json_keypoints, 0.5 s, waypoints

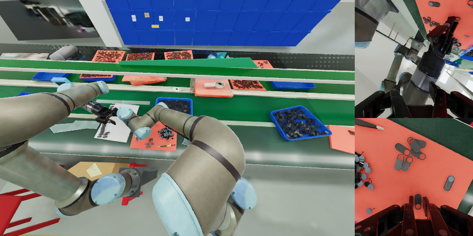R 337 260 23, 0 0 -100, -37 93 0, 22. L 347 361 219, -42 -91 -1, 82 -38 -42, 55. Camera 95 -11 773, 44 1 -90, 2 -100 0
{"right": {"points": [336.9, 260.6, 143.1, 344.8, 240.8, 23.2, 329.1, 279.9, 23.1]}, "left": {"points": [397.5, 469.7, 219.7, 378.1, 346.6, 203.1, 316.0, 375.1, 234.9]}}

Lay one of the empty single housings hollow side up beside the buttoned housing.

{"right": {"points": [337.0, 261.2, 139.2, 345.2, 241.5, 19.2, 329.1, 280.6, 19.2]}, "left": {"points": [397.5, 469.6, 219.7, 378.0, 346.5, 203.1, 316.1, 374.9, 234.8]}}
